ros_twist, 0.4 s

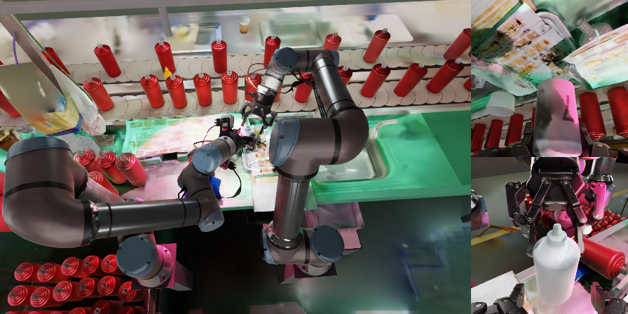R 450 -103 246, -65 44 -62, 56 83 0, 78. L 412 -79 273, 69 -46 -56, 56 83 0, 55. Camera -171 -8 1072, 52 -2 -86, -6 -100 -1

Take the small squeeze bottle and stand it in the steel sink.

right_twist: {linear: {x: -0.034, y: 0.021, z: -0.029}, angular: {x: 0.02, y: 0.00, z: 0.00}}
right_gripper: {position: 0.078}
left_twist: {linear: {x: 0.000, y: 0.000, z: 0.000}, angular: {x: 0.00, y: 0.00, z: 0.00}}
left_gripper: {position: 0.015}
